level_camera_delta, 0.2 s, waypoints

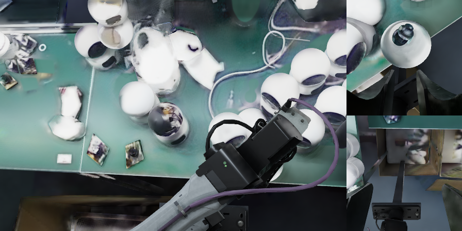R 617 749 254, 3 87 48, 100 0 -6, 87. L 10 918 126, 27 91 32, 75 0 -66, 27. Camera 1060, -18 95 24, 98 18 0

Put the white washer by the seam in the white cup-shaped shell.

done
